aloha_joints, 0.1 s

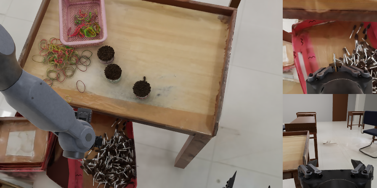R joints -100 70 31 127 16 -14 -1, 416 -213 305, 95 14 -29, 15 -99 2, 90. L joints 164 46 -66 -105 -152 -24 -36, 302 269 31, 19 9 -98, 45 -89 0, 5. Camera 144 -44 1193, 33 22 -92, 56 -83 0
[2.868, 0.797, -1.146, -1.827, -2.654, -0.421, -0.632, 0.05, -1.743, 1.229, 0.536, 2.224, 0.280, -0.249, -0.016, 1.00]

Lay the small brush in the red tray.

[2.868, 0.800, -1.148, -1.824, -2.655, -0.422, -0.631, 0.00, -1.743, 1.229, 0.536, 2.224, 0.280, -0.249, -0.016, 1.00]
